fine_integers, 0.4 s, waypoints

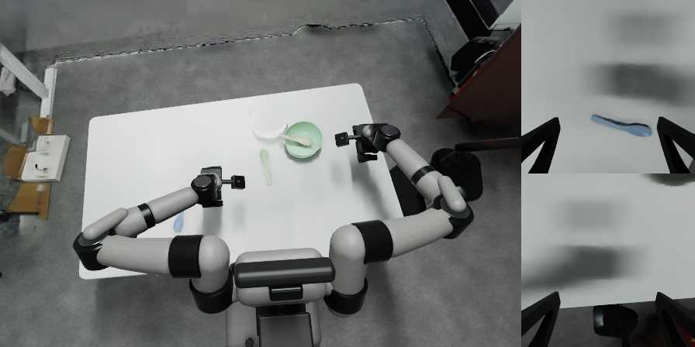R 436 -349 153, 0 1 -100, 100 -3 0, 89. L 314 184 160, 4 2 -100, -100 0 -4, 89. Camera -36 42 1232, 35 -2 -94, -7 -100 -1
43620,-34882,15348,-22449,-21888,-164,8876,31357,18433,15965,-21900,21932,-236,8896

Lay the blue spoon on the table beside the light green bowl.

43489,-34991,15197,-22434,-21980,-115,8999,31353,18663,15879,-21547,22282,-267,8895
